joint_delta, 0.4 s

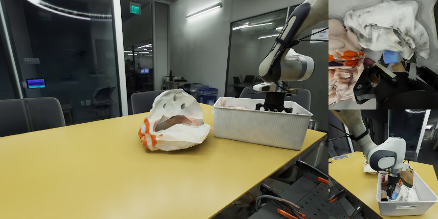R joints -21 10 -7 -145 0 155 -127, 408 -218 65, -1 0 -100, -99 -17 1, 78. Camera 2 560 341, 86 -45 -25, -46 -89 -1

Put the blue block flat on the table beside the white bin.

R491534509506518533476499
